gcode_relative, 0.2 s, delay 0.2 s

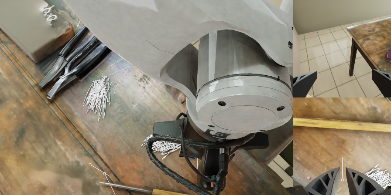R 183 -31 34, 1 0 -100, 68 -74 0, 9. L 254 423 289, 76 -30 -58, -37 -93 -1, 90. Camera 356 36 538, -30 -34 -89, -75 66 0

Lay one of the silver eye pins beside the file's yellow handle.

T1 G91 G1 X-0.3 Y1.3 Z-8.8 A-0.4 B-0.5 C0.0 S9.2
